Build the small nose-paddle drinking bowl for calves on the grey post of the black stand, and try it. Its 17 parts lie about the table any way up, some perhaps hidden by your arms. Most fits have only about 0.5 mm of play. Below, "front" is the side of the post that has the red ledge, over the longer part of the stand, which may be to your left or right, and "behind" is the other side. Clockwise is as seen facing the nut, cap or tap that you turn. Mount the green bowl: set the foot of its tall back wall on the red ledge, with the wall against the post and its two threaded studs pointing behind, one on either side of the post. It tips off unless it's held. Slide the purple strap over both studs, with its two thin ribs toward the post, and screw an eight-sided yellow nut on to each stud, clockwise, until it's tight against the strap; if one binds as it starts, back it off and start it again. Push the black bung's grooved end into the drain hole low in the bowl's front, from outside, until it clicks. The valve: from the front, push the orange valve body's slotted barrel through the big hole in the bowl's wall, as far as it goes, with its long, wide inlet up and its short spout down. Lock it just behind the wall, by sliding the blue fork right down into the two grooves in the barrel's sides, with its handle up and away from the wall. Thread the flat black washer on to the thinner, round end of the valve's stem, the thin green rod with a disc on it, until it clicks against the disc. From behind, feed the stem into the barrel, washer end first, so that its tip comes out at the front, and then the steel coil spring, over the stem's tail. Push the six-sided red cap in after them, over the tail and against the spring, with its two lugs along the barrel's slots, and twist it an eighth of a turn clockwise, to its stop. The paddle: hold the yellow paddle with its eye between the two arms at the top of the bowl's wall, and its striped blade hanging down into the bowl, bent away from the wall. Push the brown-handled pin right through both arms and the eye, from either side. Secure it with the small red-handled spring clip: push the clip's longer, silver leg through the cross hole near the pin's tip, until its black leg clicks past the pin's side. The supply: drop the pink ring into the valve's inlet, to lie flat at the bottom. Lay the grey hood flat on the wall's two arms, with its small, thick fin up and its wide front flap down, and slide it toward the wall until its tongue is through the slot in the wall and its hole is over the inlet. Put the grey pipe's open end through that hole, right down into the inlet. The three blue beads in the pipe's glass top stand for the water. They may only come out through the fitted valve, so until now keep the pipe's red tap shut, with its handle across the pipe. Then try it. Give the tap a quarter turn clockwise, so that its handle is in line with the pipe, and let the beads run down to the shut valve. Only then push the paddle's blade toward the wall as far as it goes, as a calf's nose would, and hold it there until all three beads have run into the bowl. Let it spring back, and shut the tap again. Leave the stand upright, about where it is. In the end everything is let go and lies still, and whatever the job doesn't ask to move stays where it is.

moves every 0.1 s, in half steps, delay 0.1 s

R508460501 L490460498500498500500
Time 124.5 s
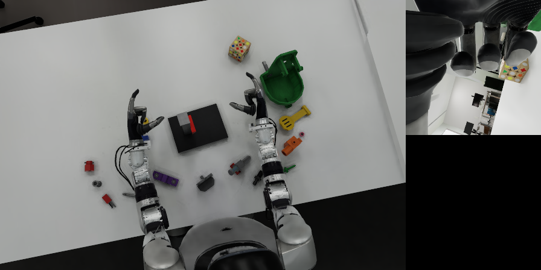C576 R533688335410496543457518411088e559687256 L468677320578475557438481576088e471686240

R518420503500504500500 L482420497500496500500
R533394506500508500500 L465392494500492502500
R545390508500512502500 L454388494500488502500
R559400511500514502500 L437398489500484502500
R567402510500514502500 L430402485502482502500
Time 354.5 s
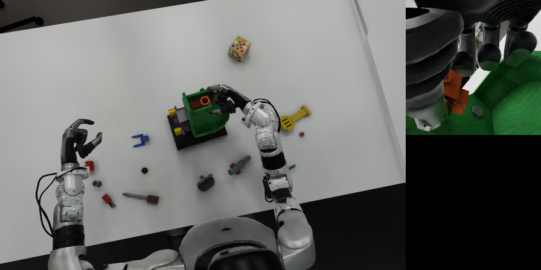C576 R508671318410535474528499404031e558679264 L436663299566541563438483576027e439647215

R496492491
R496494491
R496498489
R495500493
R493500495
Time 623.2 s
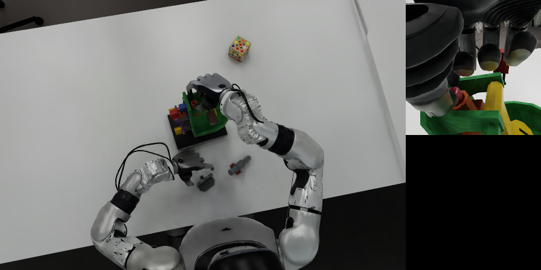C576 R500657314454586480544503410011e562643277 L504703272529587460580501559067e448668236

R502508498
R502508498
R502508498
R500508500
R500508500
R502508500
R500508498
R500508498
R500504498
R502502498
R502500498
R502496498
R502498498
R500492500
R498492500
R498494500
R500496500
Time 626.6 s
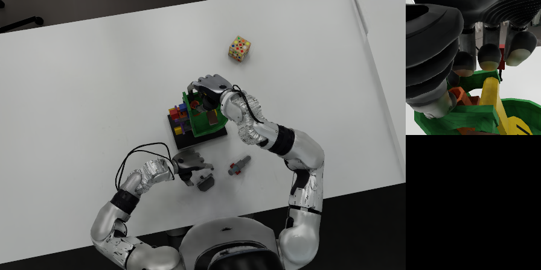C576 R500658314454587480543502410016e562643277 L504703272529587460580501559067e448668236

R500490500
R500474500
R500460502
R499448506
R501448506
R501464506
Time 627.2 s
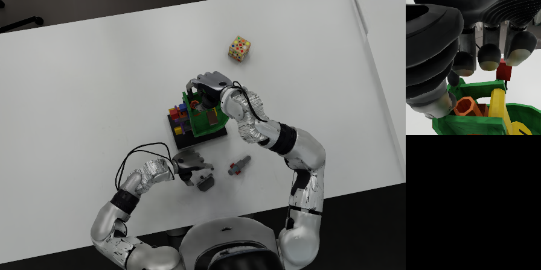C576 R500652313456587479544501410016e561639277 L504703272529587460580501559067e448668236

R501482506
R499492506
R499492504
R499492504
R499494504
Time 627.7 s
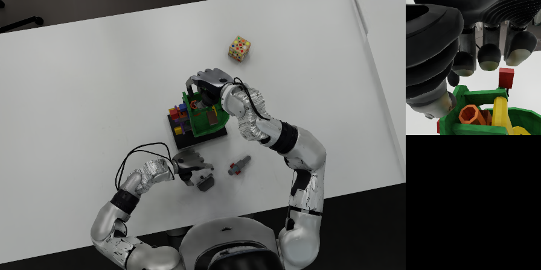C576 R500649313455587478544500410016e561637277 L504703272529587460580501559067e448668236

R501494504
R502496502
hold
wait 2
L503510496
L505520495
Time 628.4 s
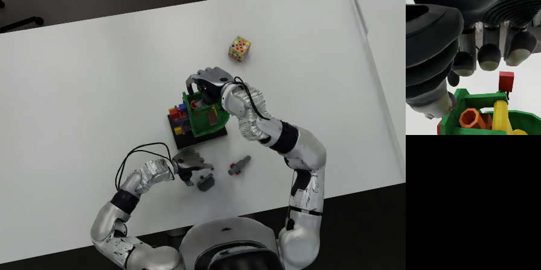C576 R500648313455587479544501410016e561637277 L504703272529587460580501559067e448668236

L507526493
L507526493
L505524493
L505524493
L505524493
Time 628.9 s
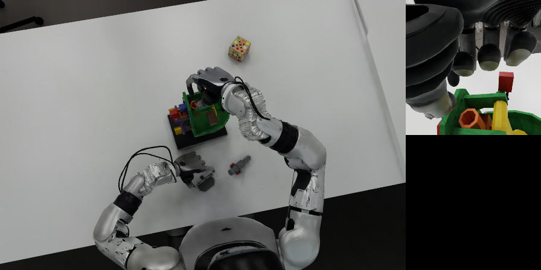C576 R500648313455587479543501410016e561637277 L505708270529587460580501560067e449671235

L507526493
L505518495500500500496
L503510496
L502504498
hold
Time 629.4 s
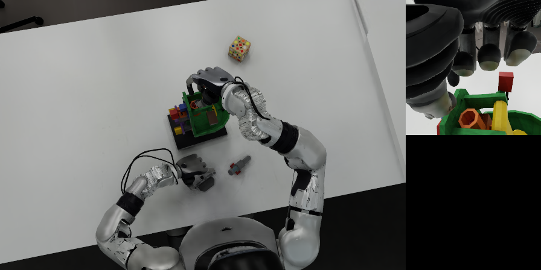C576 R500648313455587479543501410016e561637277 L506711269529587460580501560067e450672234

hold
hold
L502500498500502500494
L500500498500502500494
hold
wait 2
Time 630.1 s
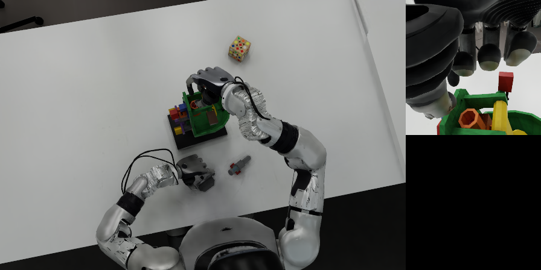C576 R500648313455587479543501410016e561637277 L506711269529587459580501559061e450672234

hold
L500500500500500500484
L500500500500500500484
L500500502500500500489
L500500502500500500489
L500500500500500500489
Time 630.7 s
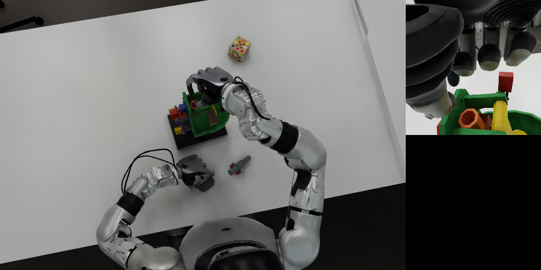C576 R500648313455587479543501410016e561637277 L506711269529587459581501559057e450672234

L500484500
L500468500
L502440500
L502422502
L502442502
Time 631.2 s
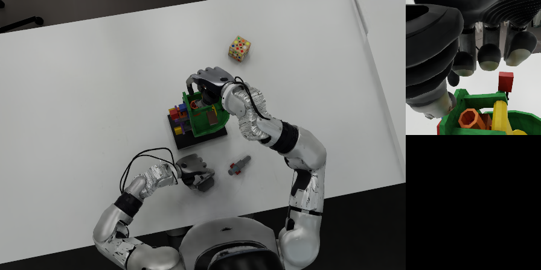C576 R500648313455587479543501410016e561637277 L506706269528587459581502559057e448670234

L504470501
L502490500
L502494502
L502494502
L500494502
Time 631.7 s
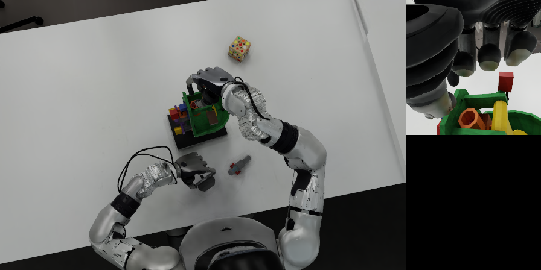C576 R500648313455587479543501410016e561637277 L506701269528587459581501559057e447668235

L500496502
hold
hold
hold
R505496474488494508500
R509490451477488514500
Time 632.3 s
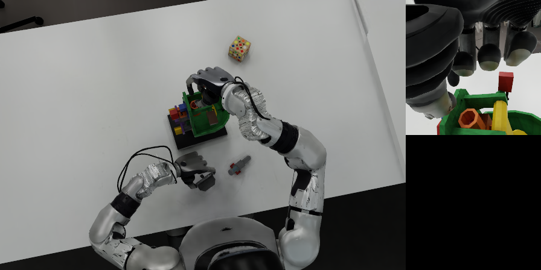C576 R501648313454586479543501410016e561637277 L506700269529587459581501559057e447668235

R510488431468482519500
R510490425466478520500
R509492426464478522500
R509494428464478522500
R508494432464478522500
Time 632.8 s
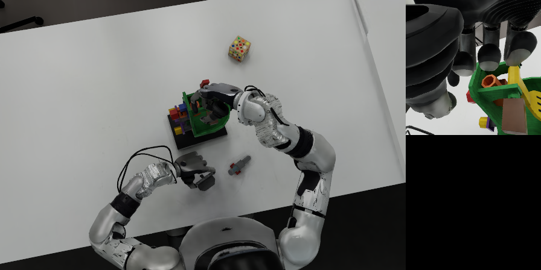C576 R503646300447571455554488417016e568640276 L506700269529587459581501559057e447668234

R509496437465478522500
R507496448470480519500 L479478494502504498490
R508498457475484516500 L457458490504508499490
R507498463477486514500 L446444486506512499490
R505500472484490509500 L470458488505510497490
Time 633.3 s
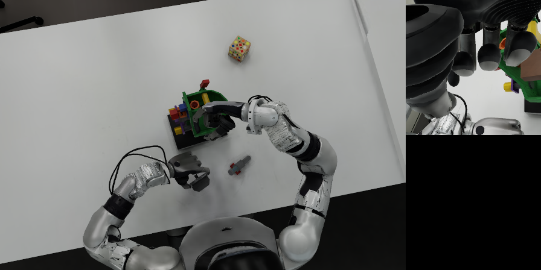C576 R505645289445550434567479429016e571646275 L501696268527588460582501558057e445664233

R504502476484490509500 L468458488505510497490
R505504474480488511500 L460450487505512497490
R505506470475486514500 L448440486507514497490
R502502476484488511500 L467458490505510497490
R502502476484488511500 L467456490505512497490
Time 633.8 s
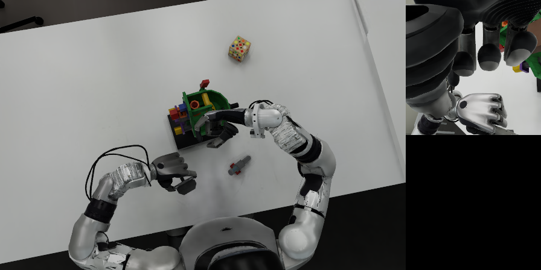C576 R506645284446536424573475436016e573651274 L491686266525589462586498550057e441656229

R502504476482486511500 L461448489507514497490
R503506472477484514500 L450434487509516496490
R502504478484488511500 L467456490505510495490
R504504480484490511500 L471452491507514495490
R502506478481488513500 L469442490509518497490
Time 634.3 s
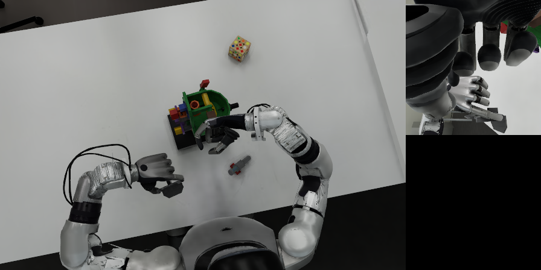C576 R507646280449522417579474445016e573656273 L483675263522591464591494540057e440650228

R502508476477484514500 L461428489511520498490
R503510474474482518500 L476426488513526496490
R504512476470480519500 L490422490515532495490
R503508482477486514500 L499448494509522494490
R502508486477486516500 L525460498507522493490
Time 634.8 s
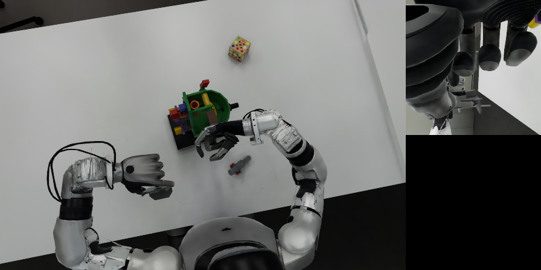C576 R508648276456501410587474457016e573663271 L478659261515595473598490520057e441644232

R505512485472482517500 L546466502511526498490
R502512486477486516500 L542470504509524497490
R502510490481486513500 L550484507506518499490
R502512490479486513500 L563490509507516497490
R502516490477486514500 L573492511510518500490
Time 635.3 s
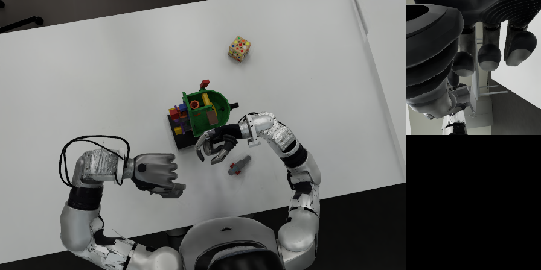C576 R508650275464483408592478468016e571668269 L487652261513597478599487500057e444642239

R502514490482488511500 L549496509508510501490
R502510490486488510500 L541500509504506501490
R499508492486490508500 L539502511504504501490
R499510492486490508500 L541504511504506501490
R499508492487490506500 L533504510504504501490
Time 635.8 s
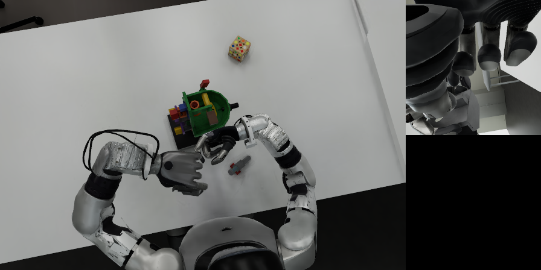C576 R509652275471471409595482476016e570672267 L499651263511598482599487489057e448643246

R501508492489492506500 L527502507
R501508492491492506500 L521502506502502498490
R499506492491492504500 L519500506
R499506492493492505500 L519500507502502500490
R499506492493494505500 L519500507500502500490
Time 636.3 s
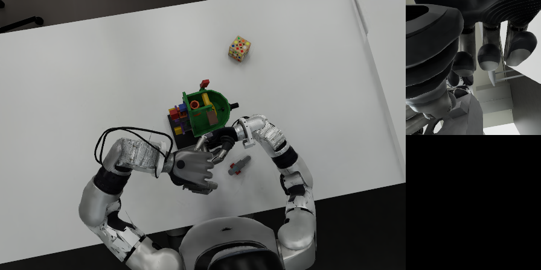C576 R509654275475465410596483479016e568673267 L504652264511598484598487486057e451643250

R499506492493494505500 L519502506500502500490
R499504492493494503500 L511502506
R500502490495494503500 L505502505
R500502490496494501500 L503502505
R500502490496496501500 L503502505
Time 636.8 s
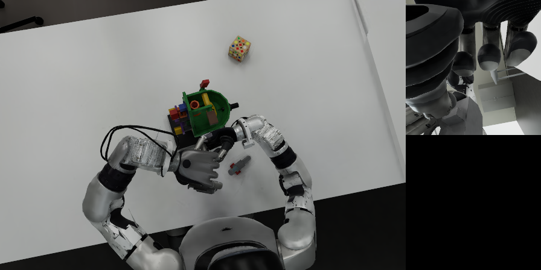C576 R509654275476463410597484481016e568674267 L506652264511598485598487484057e452643251

R499502492 L503502505
R499500494
hold
hold
hold
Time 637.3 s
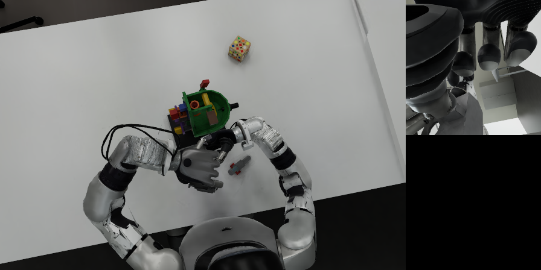C576 R509654274478461410597485483016e568675266 L507652264510598484598487484057e453643252

hold
R498496487
R496492479
R496490477
R497490481
R499492484500502502500
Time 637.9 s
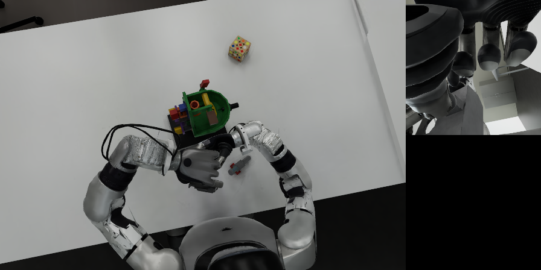C576 R508653270478461411597484483016e568676265 L507652264511598484598487484057e453643252

R501492486
R500492488
R500492490
R498492489
R499494492
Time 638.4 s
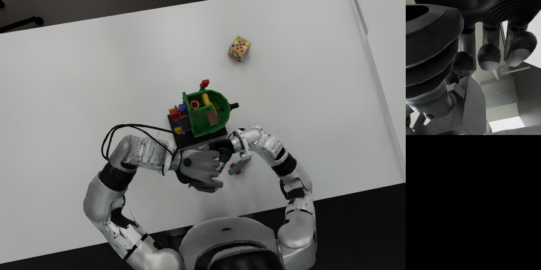C576 R507652267478461411597485483016e569677264 L507652264511598484598487484057e453643252

R501496496500500500496
hold
hold
hold
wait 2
R502498500500502500486
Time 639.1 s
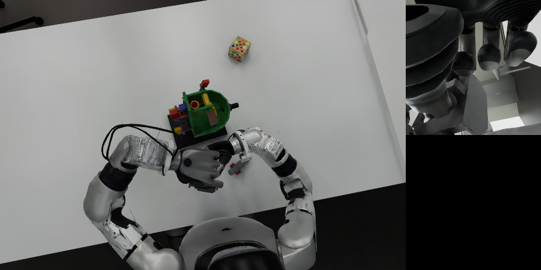C576 R507652266478460411597485483016e569677264 L507652264511598484598487484057e453643252

R500498502500502500486
R500500502500502500495
R500500502500502500495
R500500502500502500495
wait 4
L500500498500500500514
